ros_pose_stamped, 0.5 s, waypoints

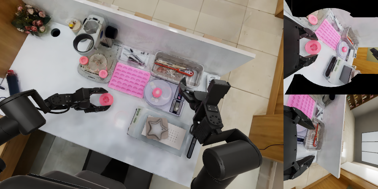R 474 -220 184, 79 14 -60, 17 -98 -1, 108. L 275 138 59, 36 -58 -73, -85 -53 -1, 66. Camera 239 -54 780, 16 6 -99, 33 -94 0
right_pose: {position: {x: 0.4738, y: -0.2205, z: 0.1840}, orientation: {x: -0.891, y: -0.077, z: -0.445, w: 0.042}}
right_gripper: {position: 0.1080}
left_pose: {position: {x: 0.2748, y: 0.1380, z: 0.0591}, orientation: {x: 0.812, y: -0.455, z: 0.320, w: 0.176}}
left_gripper: {position: 0.0658}

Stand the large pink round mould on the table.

left_pose: {position: {x: 0.2763, y: 0.2370, z: 0.0301}, orientation: {x: 0.846, y: -0.394, z: 0.327, w: 0.151}}
left_gripper: {position: 0.0545}
